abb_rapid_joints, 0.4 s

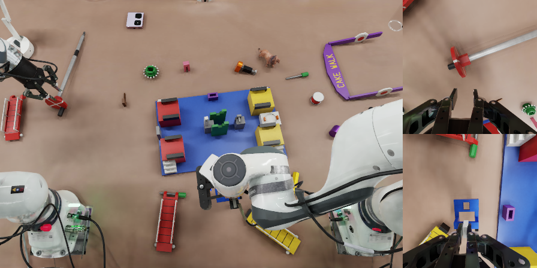R joints 26 7 56 -140 -15 138 -3, 58 -77 108, 4 -11 -99, 99 15 2, 10. L joints 4 1 9 -143 -24 130 -34, 409 566 120, -13 -36 -93, 90 -43 4, 32. Camera -94 15 1027, 35 1 -94, 1 -100 -1
T_ROB_R: MoveAbsJ [26.5,6.7,56.0,-140.4,-15.0,137.6,-3.0], vmax, fine, tool0;
T_ROB_R: g_MoveTo 10.3;
T_ROB_L: MoveAbsJ [3.5,0.6,9.3,-142.7,-24.0,130.2,-33.8], vmax, fine, tool0;
T_ROB_L: g_MoveTo 31.9;

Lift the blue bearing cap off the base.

T_ROB_R: MoveAbsJ [30.6,14.0,52.3,-136.8,-21.4,137.5,2.6], vmax, fine, tool0;
T_ROB_R: g_MoveTo 0.3;
T_ROB_L: MoveAbsJ [7.9,7.2,13.3,-134.1,-25.8,122.4,-38.6], vmax, fine, tool0;
T_ROB_L: g_MoveTo 32.1;
